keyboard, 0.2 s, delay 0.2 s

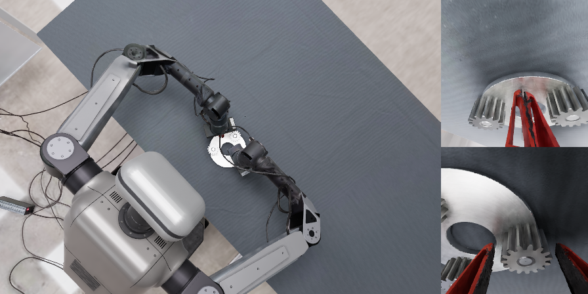R 58 1274 -4, -18 98 -10, 47 -1 -88, 57. L 9 1275 92, 7 95 -30, 96 2 28, 0. Camera 1303, 1 100 4, 100 -1 0

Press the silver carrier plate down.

L> f2 s1
